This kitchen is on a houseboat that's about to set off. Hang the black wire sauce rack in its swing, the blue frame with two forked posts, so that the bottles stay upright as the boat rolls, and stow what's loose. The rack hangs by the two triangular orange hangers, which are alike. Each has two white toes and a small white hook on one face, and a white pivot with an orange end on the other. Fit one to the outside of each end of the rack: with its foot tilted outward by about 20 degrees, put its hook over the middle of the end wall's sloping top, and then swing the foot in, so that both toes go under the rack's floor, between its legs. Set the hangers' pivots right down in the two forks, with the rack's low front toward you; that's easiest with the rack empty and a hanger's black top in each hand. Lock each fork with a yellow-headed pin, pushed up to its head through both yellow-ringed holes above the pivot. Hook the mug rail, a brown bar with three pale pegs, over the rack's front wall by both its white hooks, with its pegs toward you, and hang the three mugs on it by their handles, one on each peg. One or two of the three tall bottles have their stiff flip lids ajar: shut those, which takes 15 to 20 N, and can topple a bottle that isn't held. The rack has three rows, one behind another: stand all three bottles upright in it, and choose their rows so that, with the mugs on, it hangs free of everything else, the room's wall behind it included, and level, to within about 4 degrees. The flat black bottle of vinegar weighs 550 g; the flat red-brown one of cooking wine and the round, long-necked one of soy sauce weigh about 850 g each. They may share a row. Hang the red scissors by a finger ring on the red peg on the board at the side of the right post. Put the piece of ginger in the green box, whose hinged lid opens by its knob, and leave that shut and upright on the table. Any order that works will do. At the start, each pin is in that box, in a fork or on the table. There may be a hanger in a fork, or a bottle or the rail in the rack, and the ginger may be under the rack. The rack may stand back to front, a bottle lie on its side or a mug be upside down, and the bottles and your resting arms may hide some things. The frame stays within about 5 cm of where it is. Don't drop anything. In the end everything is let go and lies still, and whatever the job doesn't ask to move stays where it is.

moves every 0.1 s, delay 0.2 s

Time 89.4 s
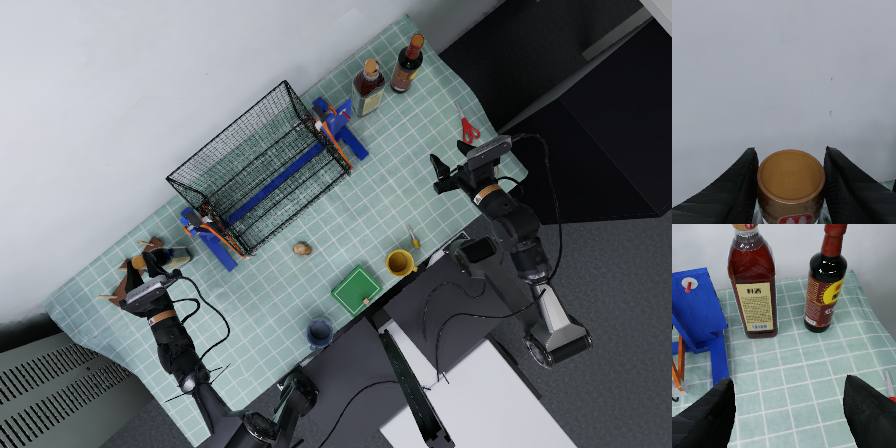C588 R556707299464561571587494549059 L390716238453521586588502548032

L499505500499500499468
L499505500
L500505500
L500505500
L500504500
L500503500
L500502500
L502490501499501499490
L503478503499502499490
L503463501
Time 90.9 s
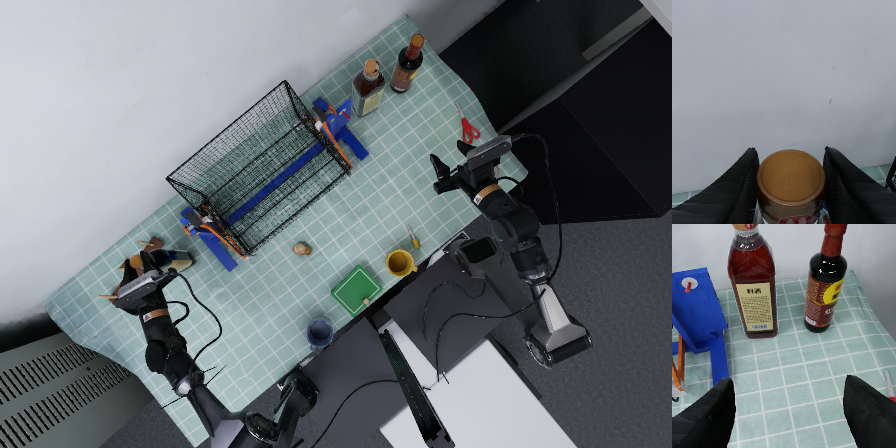C588 R556707299464561571587494549059 L389714239455533583588500548032

L505452500508501506490
L505456499508501506490
L505456499508501506490
L505456499508500506490
L504461499508500506490
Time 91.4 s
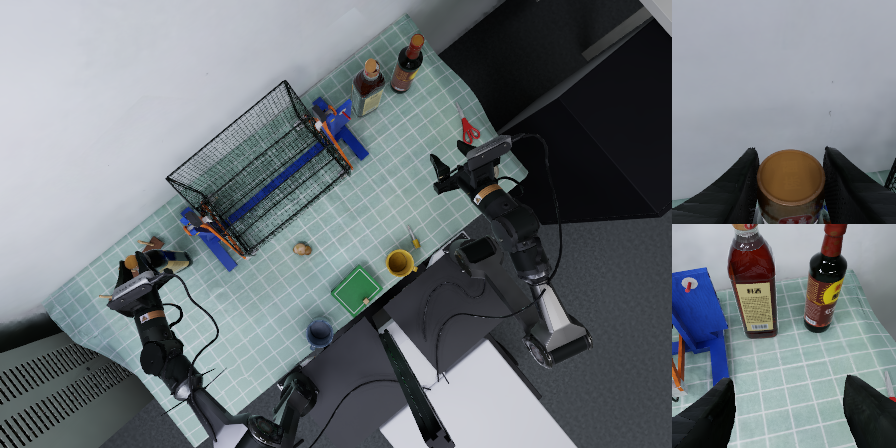C588 R556707299464561571587494549059 L389710239455532583588501548032

L503474500505501504490
L502489500503501501490
hold
L500502500
L500502500
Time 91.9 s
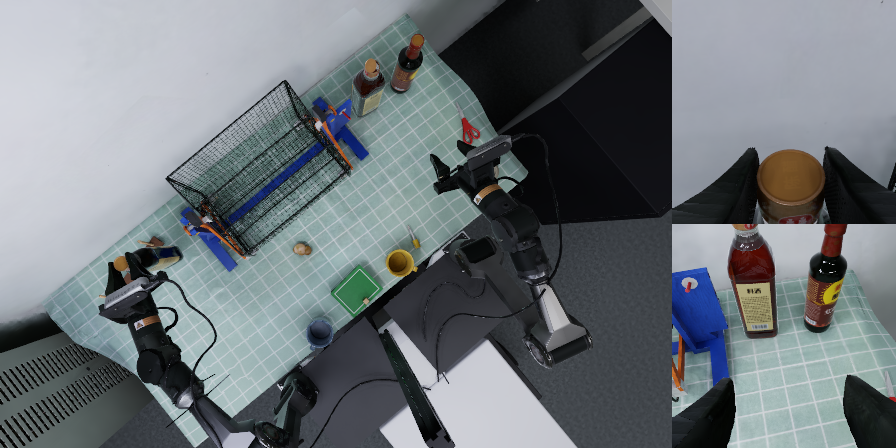C588 R556707299464561571587494549059 L390699239454523586588502547032

L500502500
L493490496501496503490
L486478492504492505490
L472458481506485509490
L462442471508478512490
L458434460508474513490
L459434453507472511490
L465439446506471507490
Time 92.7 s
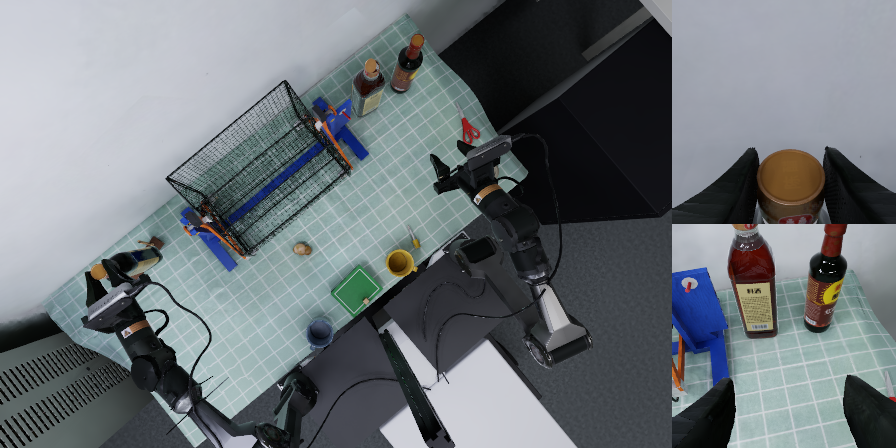C588 R556707299464561571587494549059 L382688234439514578579505560032

L471442442505471504490
L482452446504475501490
L493465460502484497490
L500467460501486492490
L516469470500495486490
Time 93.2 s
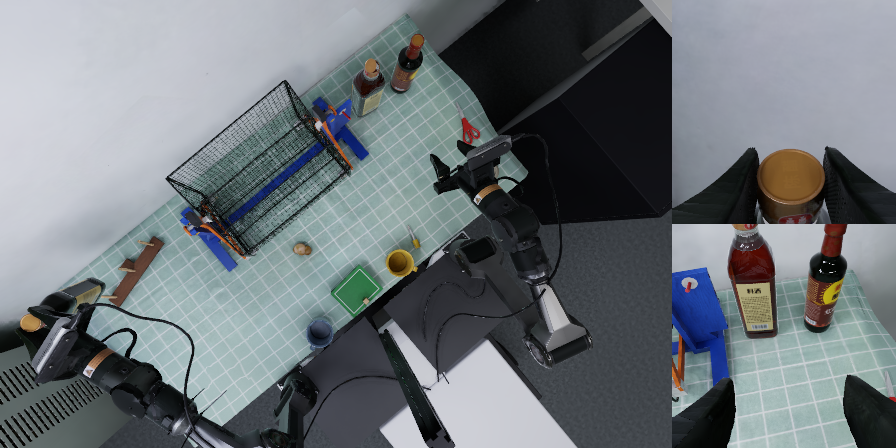C588 R556707299464561571587494549059 L370666214413503549550504587032

L531468477499501483490
L551465498498515487490
L562464513498523490490
L568464524498530497490
L571465528498532500490
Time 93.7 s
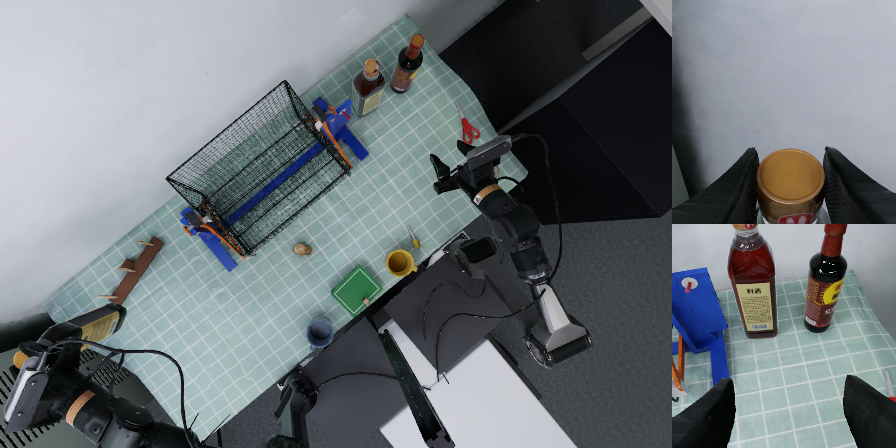C588 R556707299464561571587494549059 L380655205415524547548494588032

L570466527497533505490
L569467525497532508490
L552476534497526507490
L536485543497520505490
L516496559497511502490
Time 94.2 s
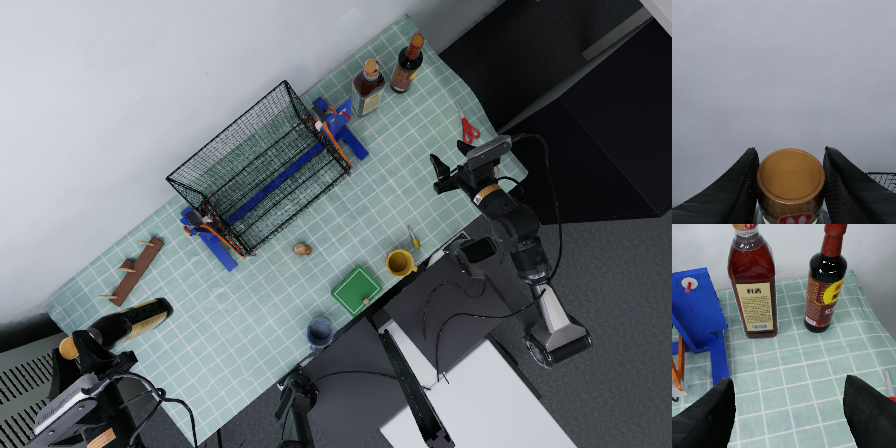C588 R556707299464561571587494549059 L408640213444526579581498558032

L500508571496505498490
L498512577498500498490
L502512578
L516506575503498501490
L525499571506498503490
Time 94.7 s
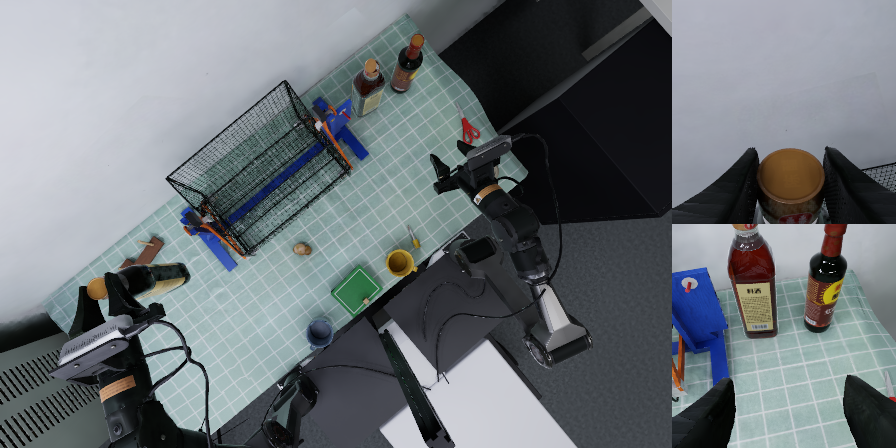C588 R556707299464561571587494549059 L419639240458530585590502544032

L528501566508498503490
L526504563509498504490
L510521561506497503490
L496533561505497504490
L488541558504498504490
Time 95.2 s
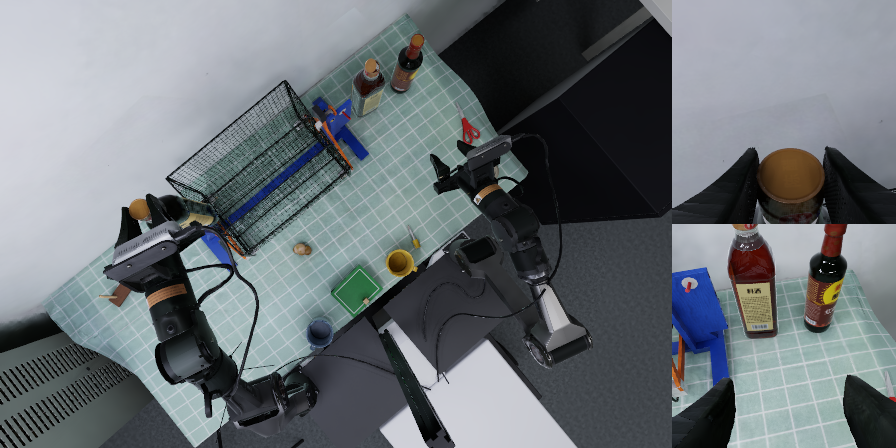C588 R556707299464561571587494549059 L431644267458525587590500543032

L486544554503499505490
L486530544503500505490
L487515533504501505490
L491499520505501505490
L494489510505501505490
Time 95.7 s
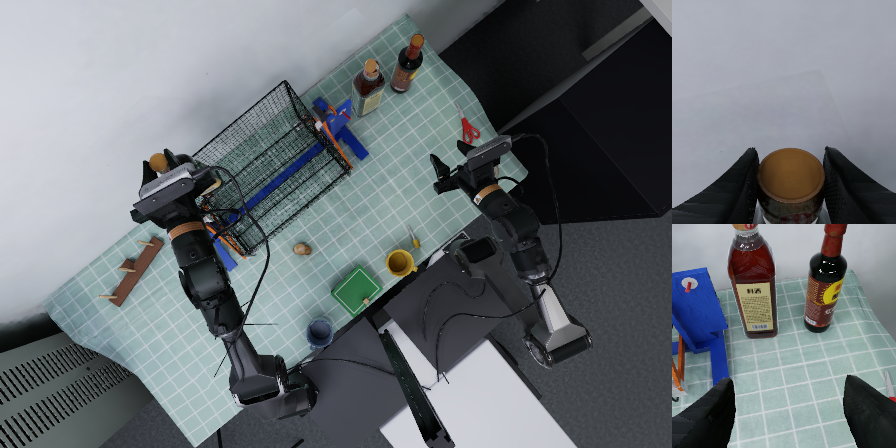C588 R556707299464561571587494549059 L427662285456527586589500545032

L496484504505500506490
L498485502505500505490
L498493502503500504490
L497498503502500504490
L496505504502500503490
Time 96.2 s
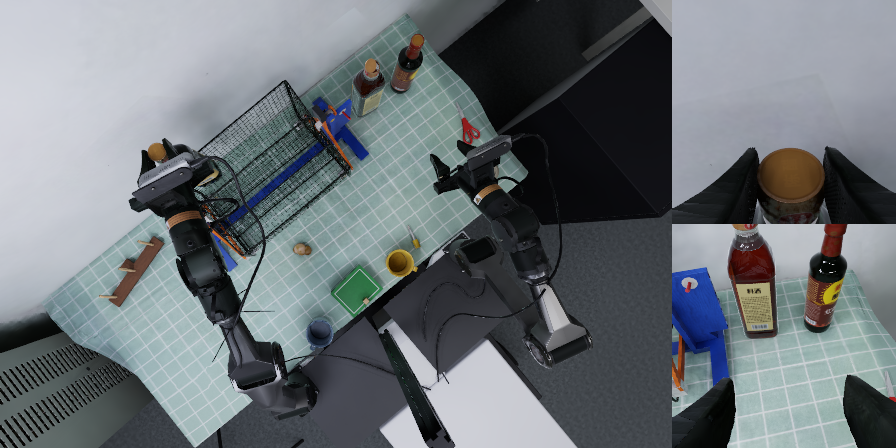C588 R556707299464561571587494549059 L425663288457524587590500544032

L496509504502500503490
L496512503503500503490
L496513504503500503490
L495510504503500503490
L495507504502500503490
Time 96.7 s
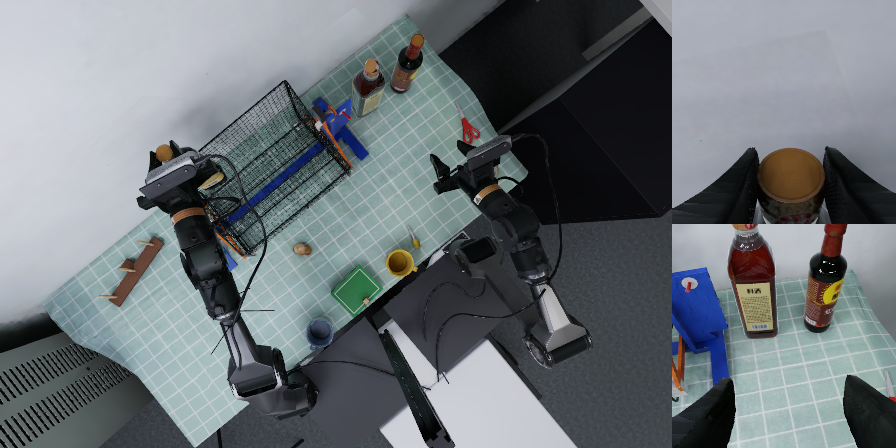C588 R556707299464561571587494549059 L424672290458529586590499544032

L497497502503500503490
L498490501504500504490
L499486500505500505490
L499486500505500505490
L499486500504500505490
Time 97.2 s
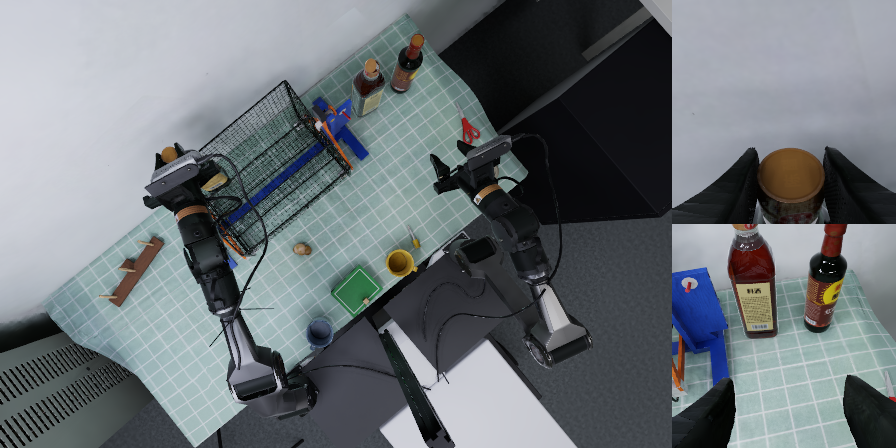C588 R556707299464561571587494549059 L423678290458532585589498545032

L499486500504501505490
L500487500504501504490
L500489500503501503490
L500495500
hold
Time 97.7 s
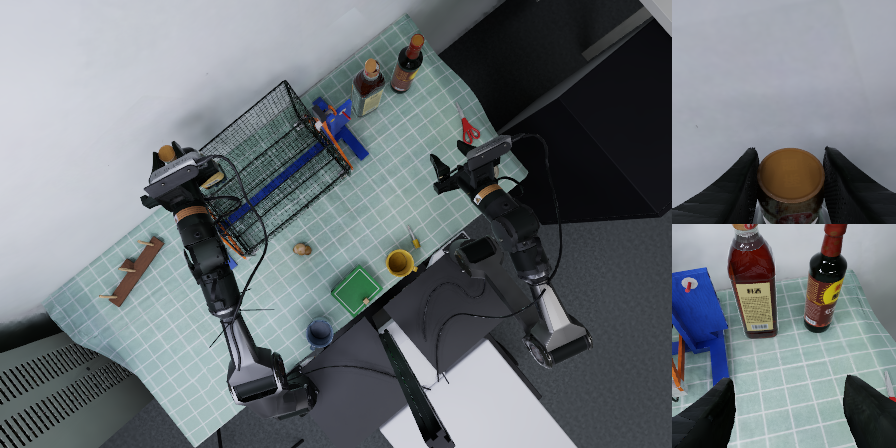C588 R556707299464561571587494549059 L423676291457527586590499544032

hold
L498508501499499499490
L496515503498499499490
L493531503498497498490
L490543502498496498490
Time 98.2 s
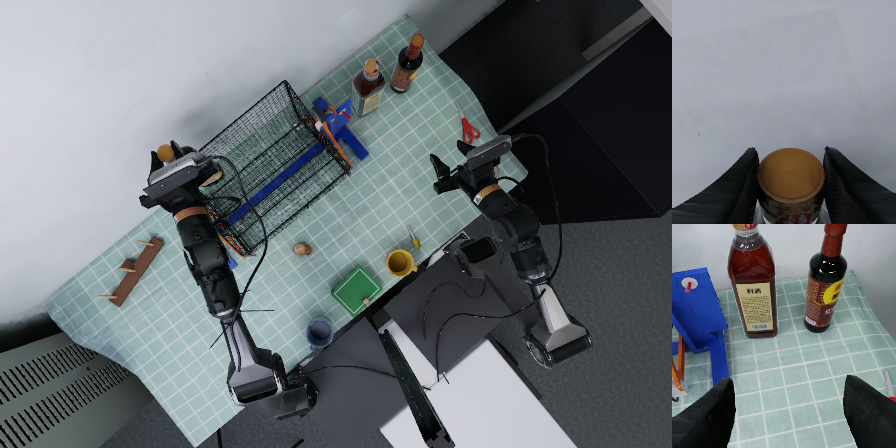C588 R556707299464561571587494549059 L423675291457526586590500544032

L495553500499497498490
L501556499499500499490
L507546498499502499490
L511535498500504498490
L509520498501503498490
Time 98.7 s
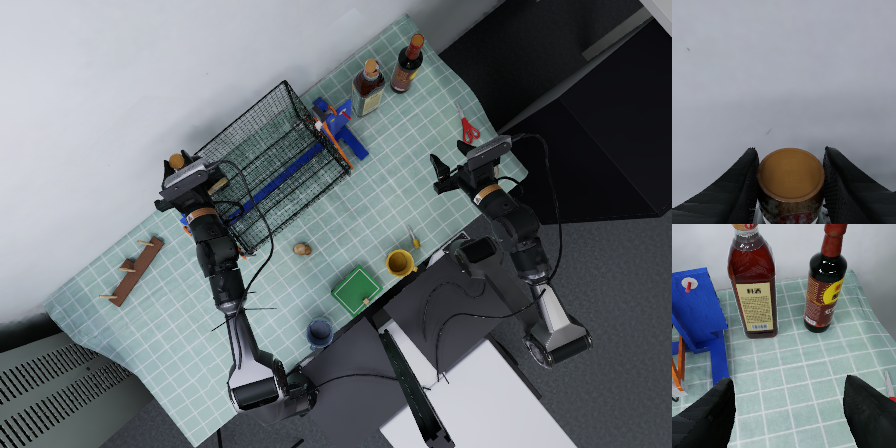C588 R556707299464561571587494549059 L421694290455530584588501547032

L506510498
L503509498
L500513498499498499490
L498516498497498498490
L498519498496497497490
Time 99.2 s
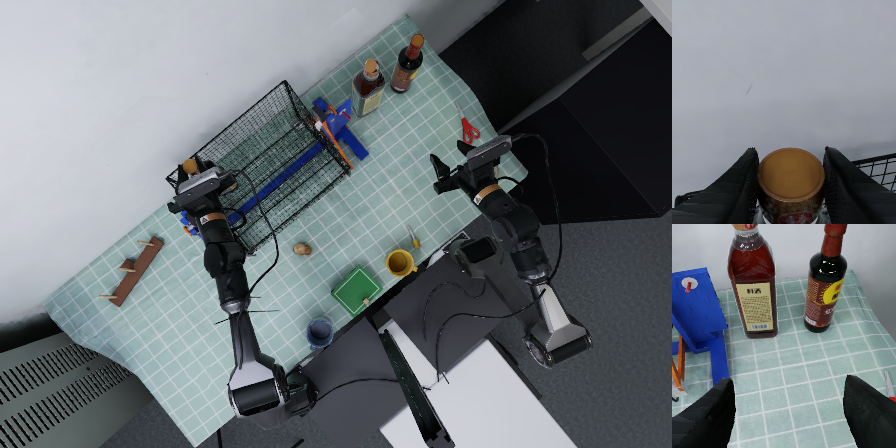C588 R556707299464561571587494549059 L424702290459529587590499543032

L498520499495497496490
L497523499494497495490
L497523499494497495490
L496523500494497495490
L495522499494497495490
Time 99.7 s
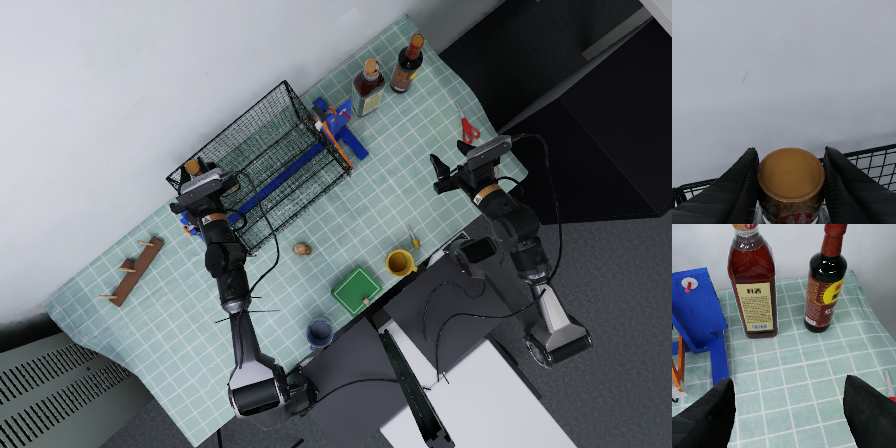C588 R556707299464561571587494549059 L424704289460530587591499542032

L495521499495496496490
L495521499495496496490
L495520499495496496490
L496520499495497497490
L496519499495497497490
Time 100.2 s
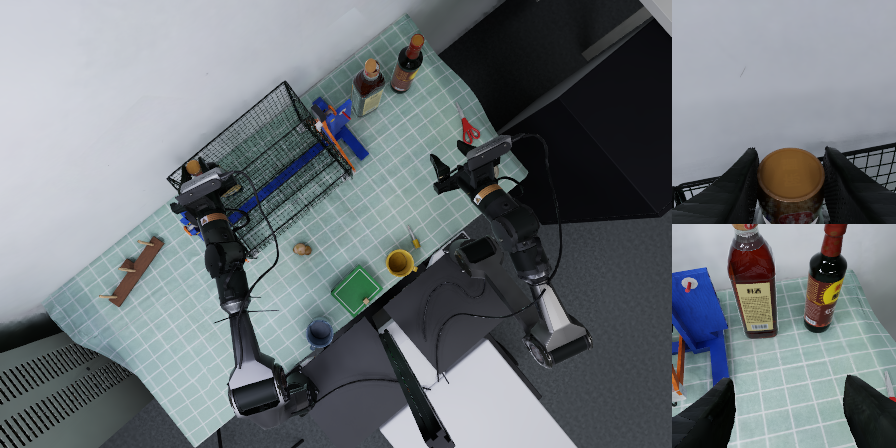C588 R556707299464561571587494549059 L424704289461532586591498542032

L497518499496498498490
L498517500496498498490
L498515500496499499490
L498514499497499499490
L498513499497499499490
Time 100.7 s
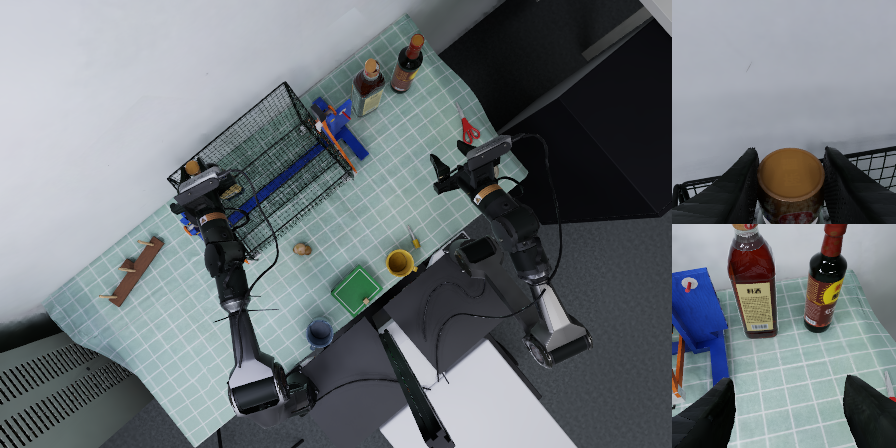C588 R556707299464561571587494549059 L424705289460533585590497544032

L499513499497499499490
L499512499497499499490
L499512499497499499490
L498511498497499499490
L498511498
L499510499
L500509499
R496503503498497499506 L499511499497500500540
R492506506496494497506 L498513499497499499540
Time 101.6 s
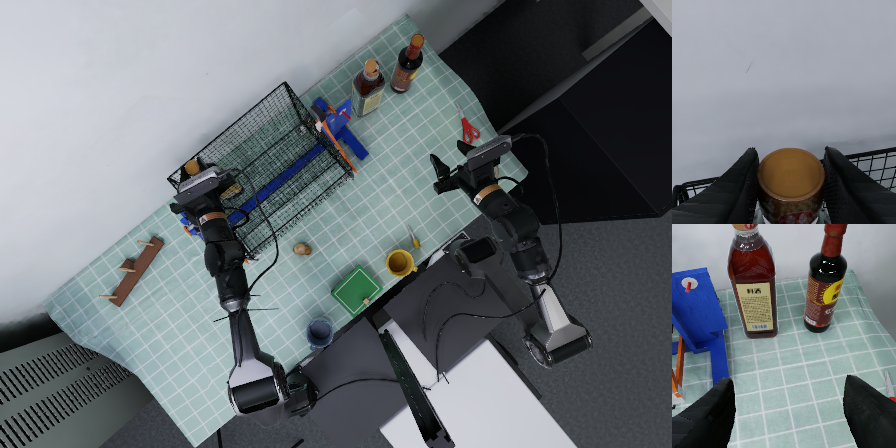C588 R556707299464561571587494549059 L424705289460533585590497544032

R481510513493487495500 L499509500497499499538
R472515520490482494500 L502488501502501501517
R467515529491477497500 L501484501503500500500
R466513534493475500500 L501483500504500500500
R469505543499474505500 L504479495504500499500
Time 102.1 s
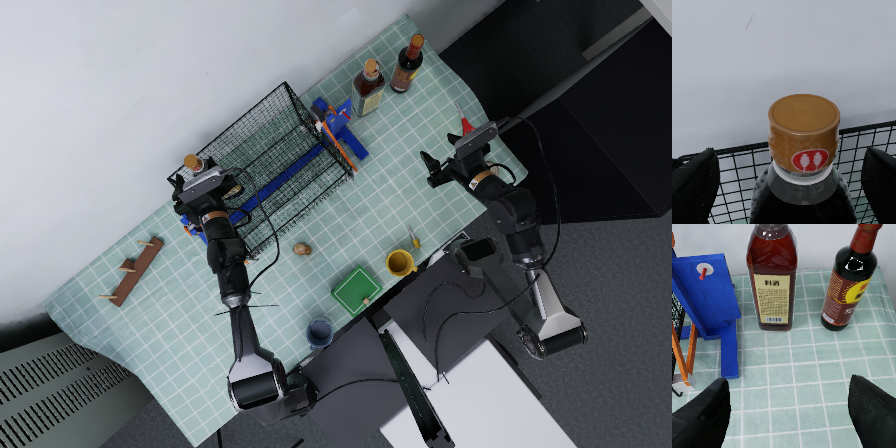C588 R551711303458568561579493561064 L423712289459539582589500545074

R472502549503475508500 L507475490504500500500
R481494555510479511500 L512466479504500500500
R488491558514483513500 L516459470504500500500
R495490549513488512500 L517449463504499500500
R499491537511492510500 L518438457505499501500
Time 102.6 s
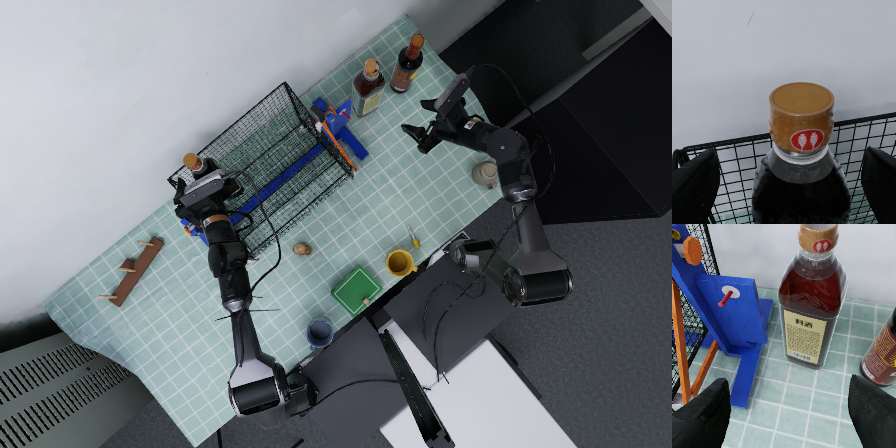C588 R541715325435562544555497584064 L425711285460541582590500544074

R500492520507495506500 L505434448506496502485
R498494508504497504500 L493432441506495504485
R498495502502498502500 L480438434505492505492
R498496501 L471455429503490503500
R499496500 L470468425501488502500
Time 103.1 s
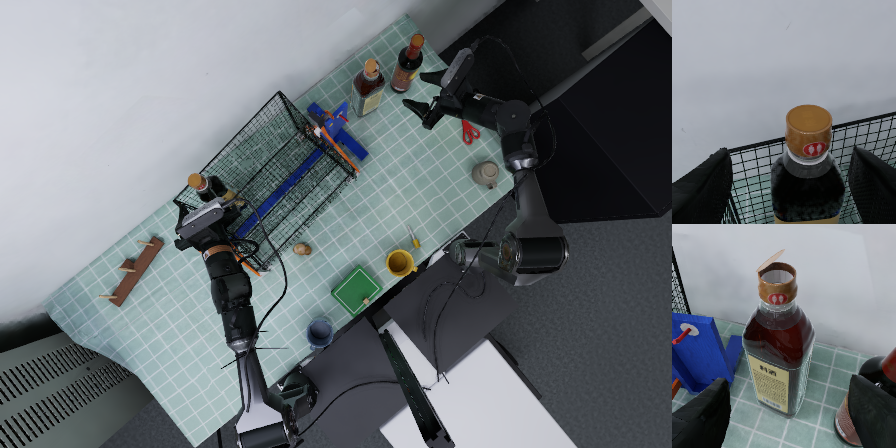C588 R541714334429553547551492586064 L427699268455543578587500550060

R499496500 L473472422501488502500
R499497500 L481474420500489502500
R499498500 L486476419500490503500
L495481419500490502500
L500485419500490502500
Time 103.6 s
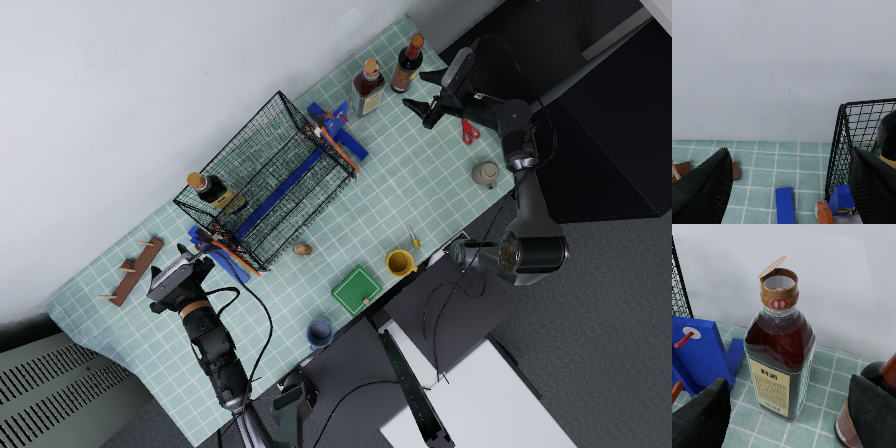C588 R541713334428552546550493586064 L415695234442550564575503566060

L508491420500491502500
L513495422500491502500
L521501427501492502500
L526505432501493502500
L524503450502495502500
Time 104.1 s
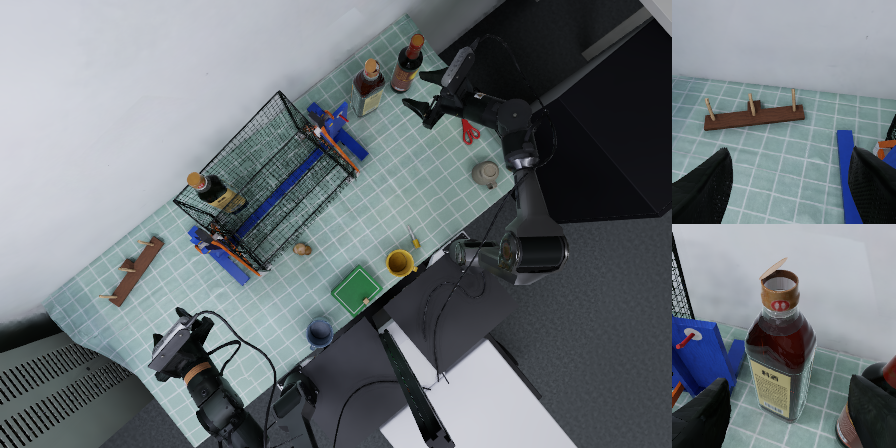C588 R541713334428552546550493586064 L418699201435557551565506576060

L520498465502498503500
L511490483503499505500
L506485493504500506500
L502482498505500506500
L501481500504501506500
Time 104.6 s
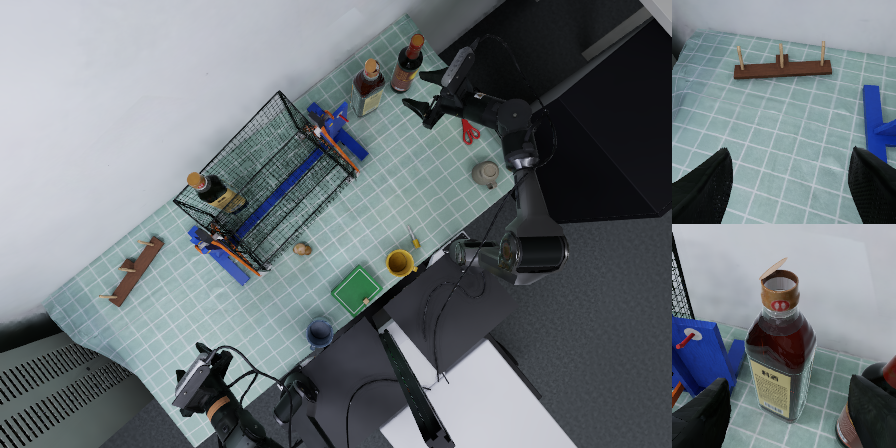C588 R541713334428552546550493586064 L425705187435560546560505580060

L501481500504501507500
L500481500504501507500
L500483500504501506500
L499486501503501505500
L499490502502500503500
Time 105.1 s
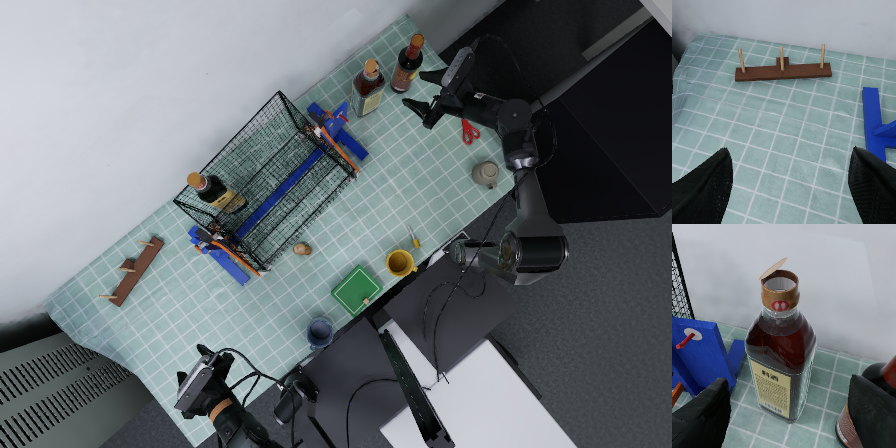C588 R541713334428552546550493586064 L426703186434558547560505579060

L499493501
L499497500
hold
hold
hold
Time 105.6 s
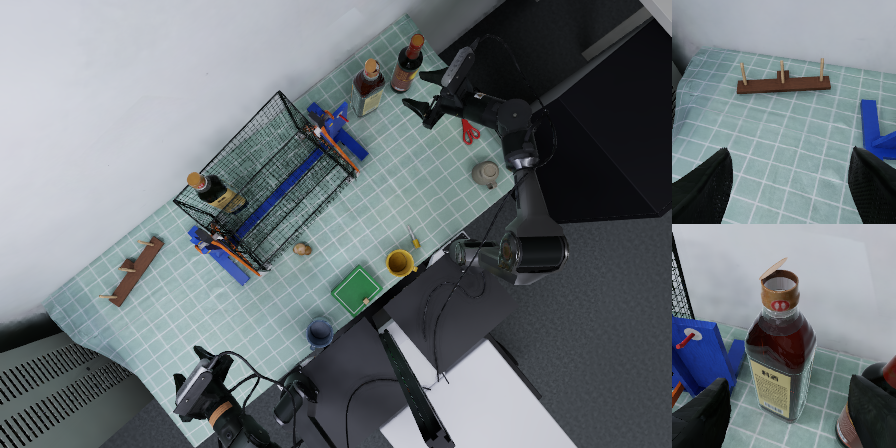C588 R541713334428552546550493586064 L426700186432555548560505580060

R489497508501505501460
R479493516501511502460
R464487527502519504460
R456482535503526505476
R459483534504526505489
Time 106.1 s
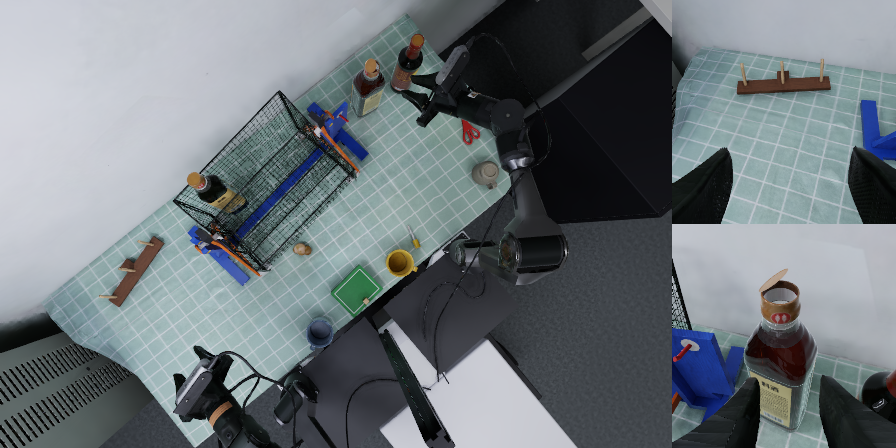C588 R536712337430551550554493584026 L426700186432555548560505580060

R467484530505523504500
R476487523505517504500
R482487518504513503500
R486490513504510502500
R488491511504508502500
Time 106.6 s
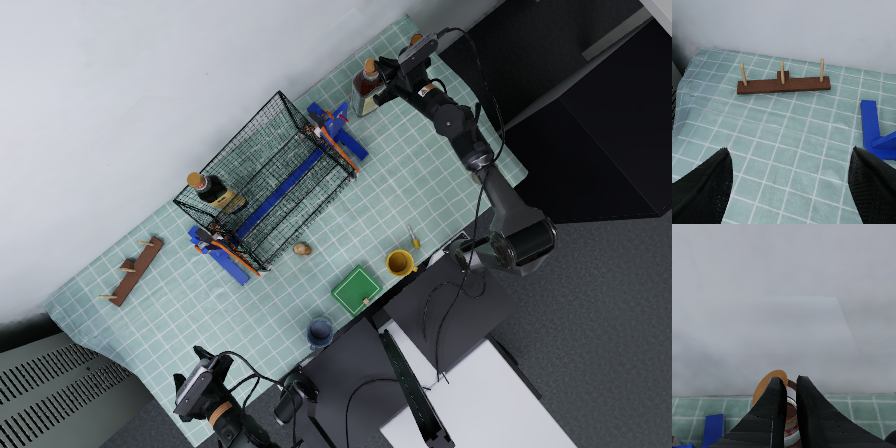C588 R520707348445546569576494565007 L426700186432555548560505580060

R491498507504505502500
R493504504504502501500
R496515501500500499500
R498528498496500497500
R501539495493499494500
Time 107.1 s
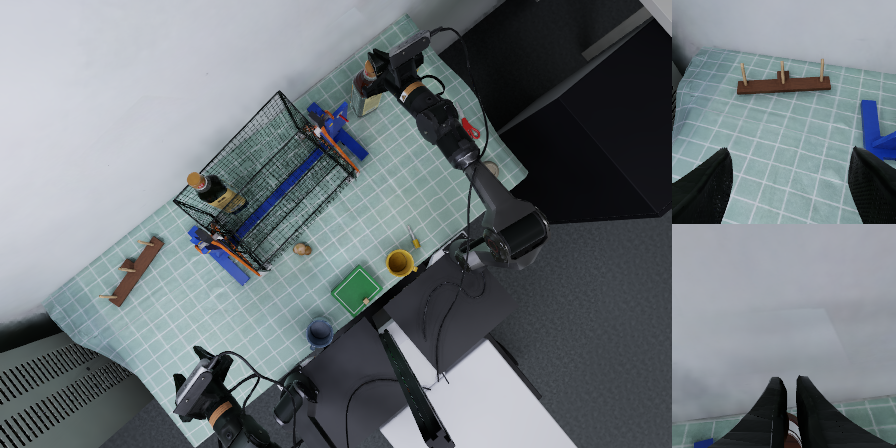C588 R517708352451545575582494557007 L426700186432555548560505580060

R502552493489499492500
R503559491486499490500
R504565489484498489500
R504563489484499489500
R503562489485498489500
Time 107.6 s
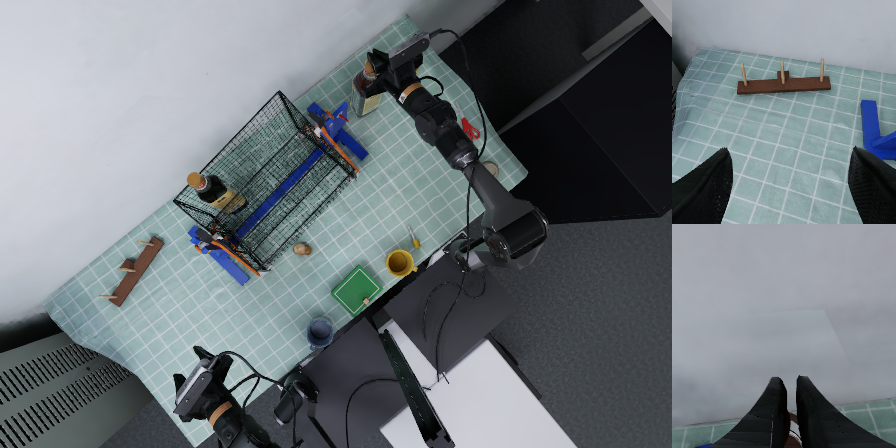C588 R517708353451543576582494556007 L426700186432555548560505580060

R503561489485498489500
R504561490485498489500
R503561489485498489500
R503561489485498489500
R503561489485498489500
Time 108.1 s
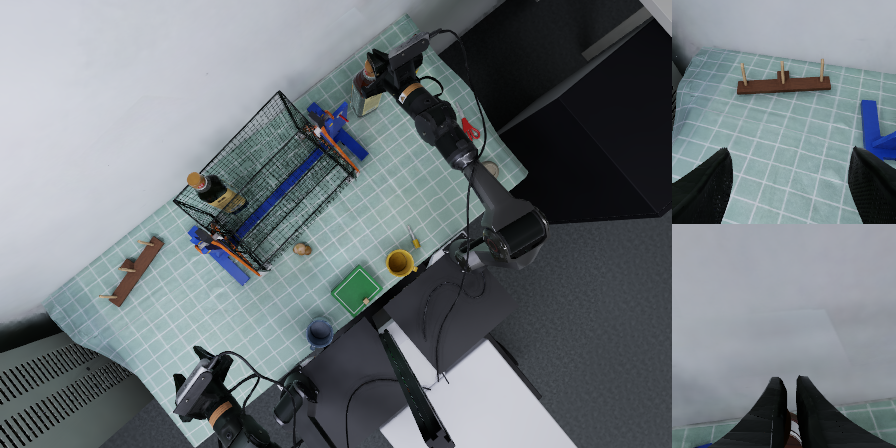C588 R516708353451543576582494557007 L426700186432555548560505580060

R503560489485498489500
R504569487483498488500
R506578485480498486500
R508592481476498484500
R511606477472497482500
R514616471468497480500
R517627465465496478500
R521639458460496476500
R524651452456495473500
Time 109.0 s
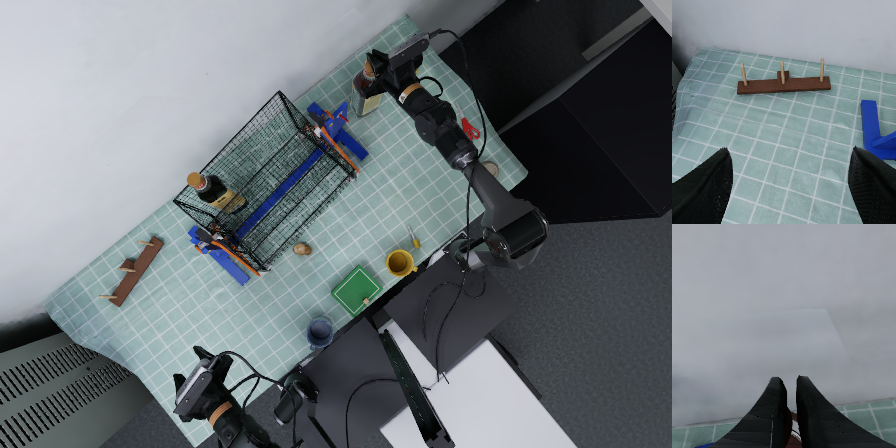C588 R516708353451543576582494557007 L426700186432555548560505580060

R526658448454494472500
R528663444452494471500
R528662444452494471500
R528661444452494471500
R528661444453494471500
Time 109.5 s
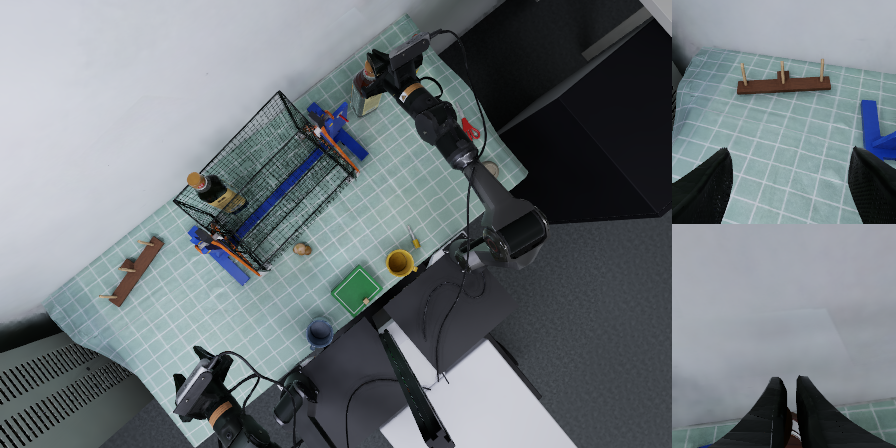C588 R516708353450543575582495557007 L426700186432555548560505580060

R528661444453494471500
R528661444453494471500
R527661444453494470500
R527661444452494470500
R527661444452494470500
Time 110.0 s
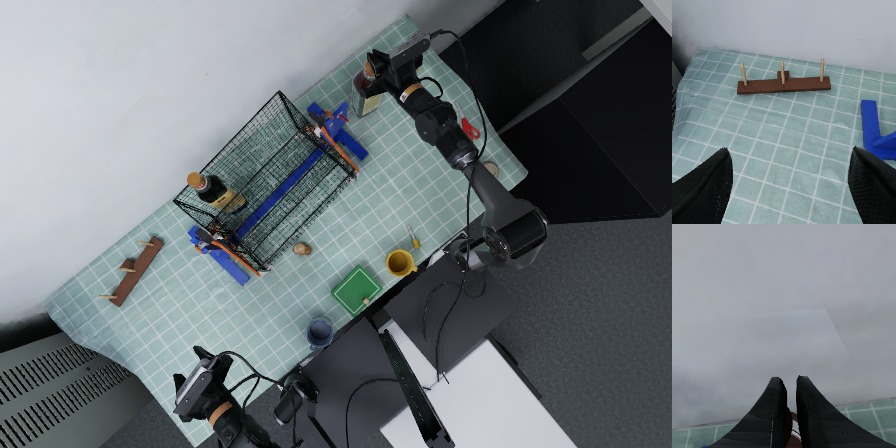C588 R516708353450543576582496556007 L426700186432555548560505580060

R530669439450493469500
R532677434447492468500
R533684428444491467500
R535691423441490466500
R535689423442489466500
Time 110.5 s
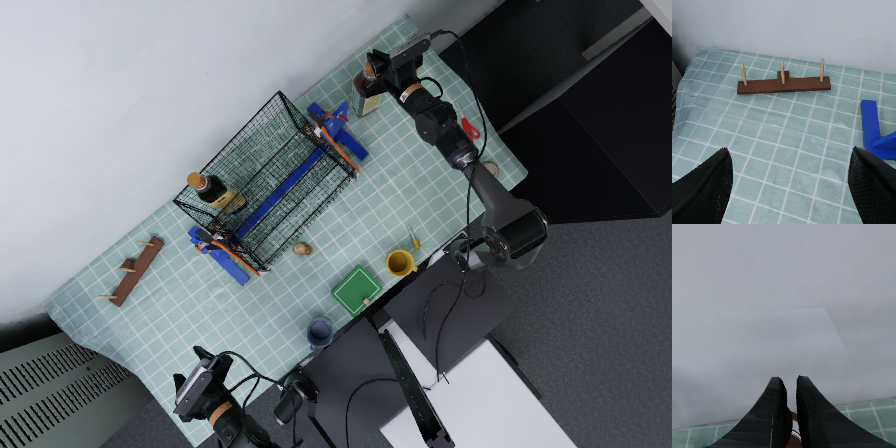C588 R517708353450543576583496556008 L426700186432555548560505580060

R533686423443489466500
R500500500500500500500
R500500500500500500500
R500512500497500498500
R500514499497500498500
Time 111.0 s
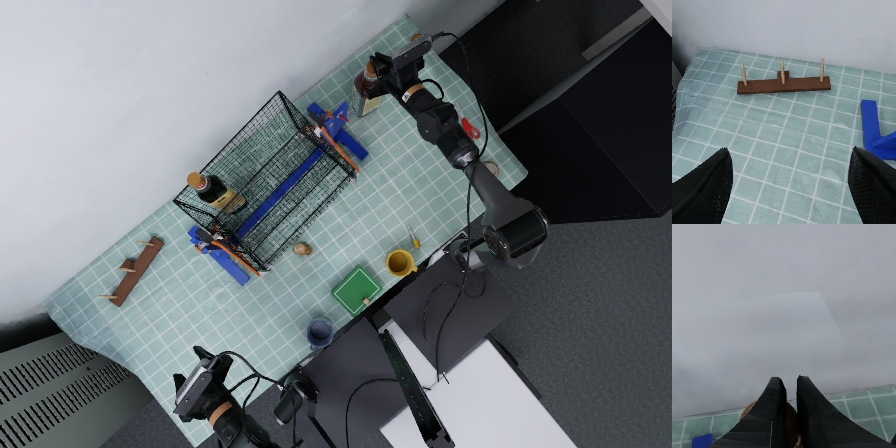C588 R518712353451546574583497556008 L426700186432555548560505580060

R500514498497500498500
R499510498498499497500
R497506497499498497500
R494498496501498496500
R491490496503497496500
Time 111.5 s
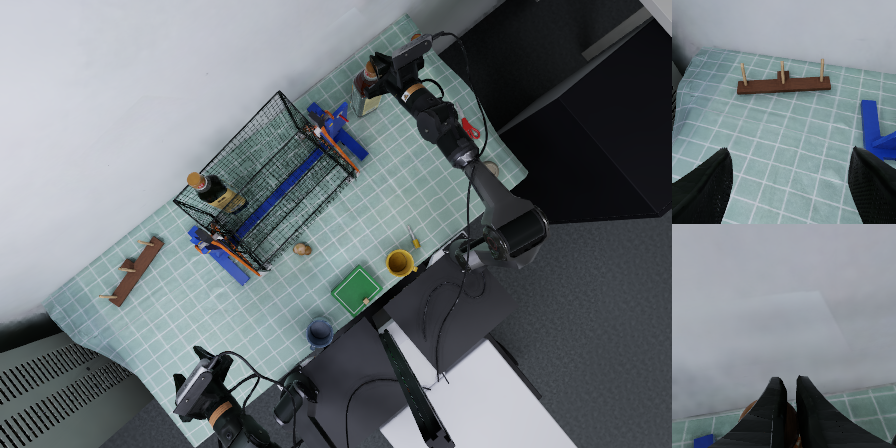C588 R518712353452546574583498555007 L426700186432555548560505580060

R492487497503498497500
R492484497504498498500
R494488498504499499500
R496492498503499500500
R497494498
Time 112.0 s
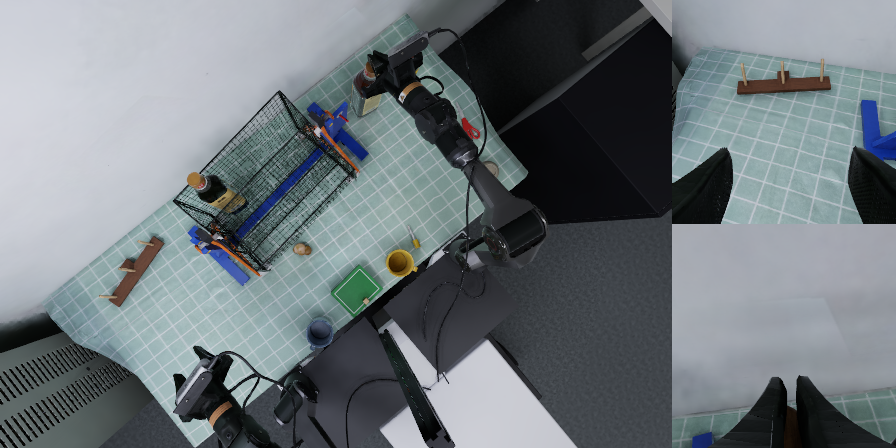C588 R517710352452547574582494557007 L426700186432555548560505580060

R497494499
R497494499
R497494499
R498495499
R498495499
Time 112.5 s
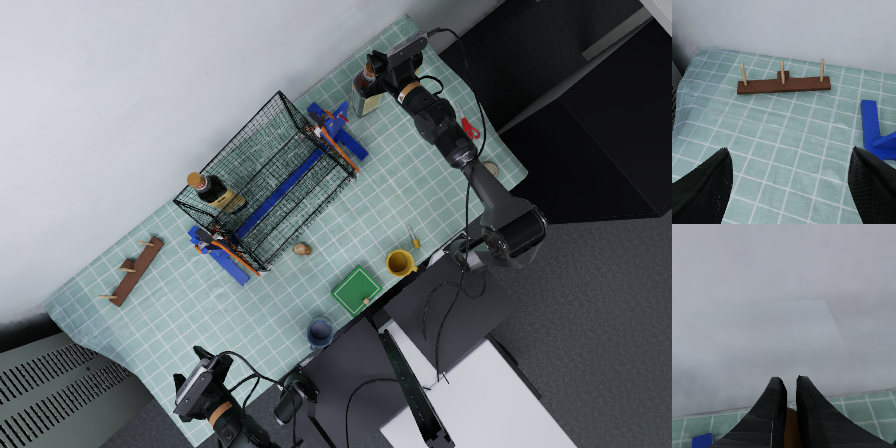C588 R517709352452547574582493557007 L426700186432555548560505580060

R499495500
R500496500
R500497500
R500498499
hold
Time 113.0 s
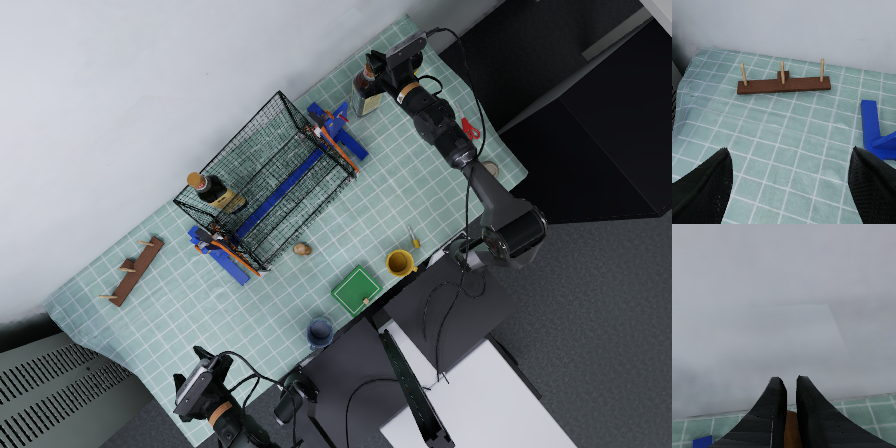C588 R516708352452546575582492557007 L426700186432555548560505580060

hold
hold
hold
hold
R506503497502501499540
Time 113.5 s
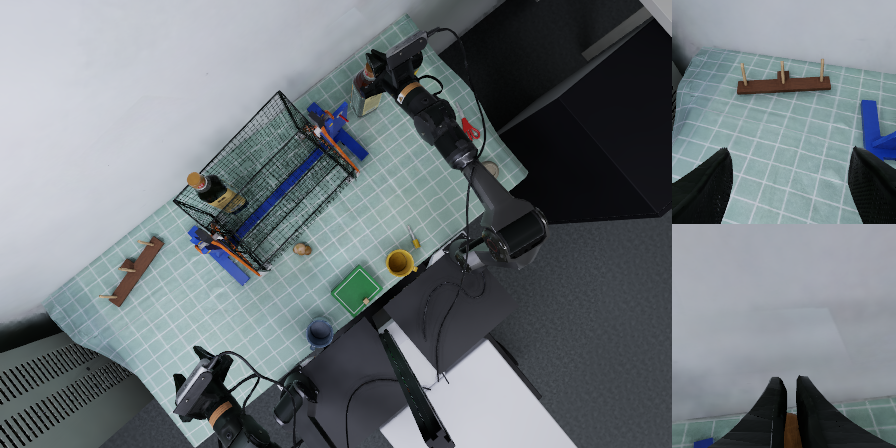C588 R516708352452545575582493557007 L426700186432555548560505580060

R512503494504501499540
R521507482508500500539
R527509472512499501520
R523510472513496503508
R518509477513493505500
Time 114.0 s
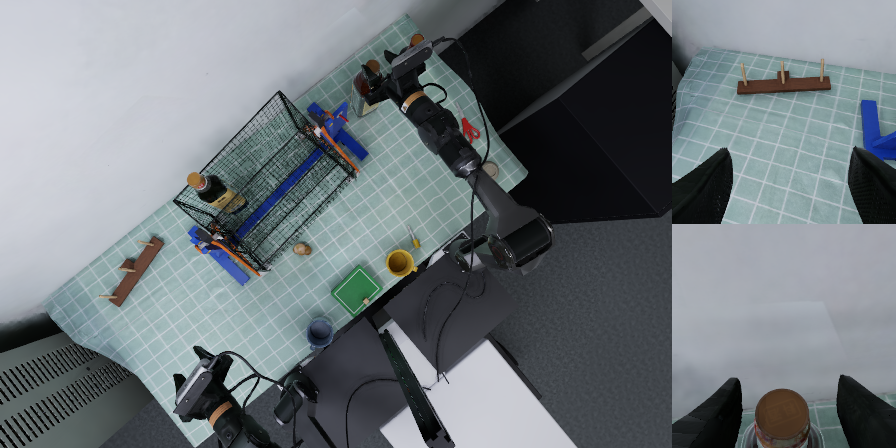C588 R519709348451541577582491557055 L426700186432555548560505580060

R505510492508489507500
R496512503504486507500
R493513507500486505500
R493518506497488503500
R497513505497493501500
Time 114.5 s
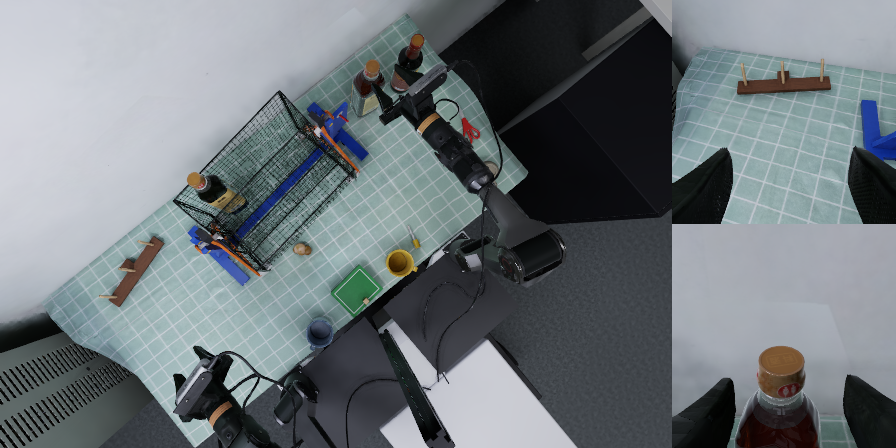C588 R523713342438525574574490566059 L426700186432555548560505580060

R499507504498498500500
R502503505
R502503505
R503503505
R503503505
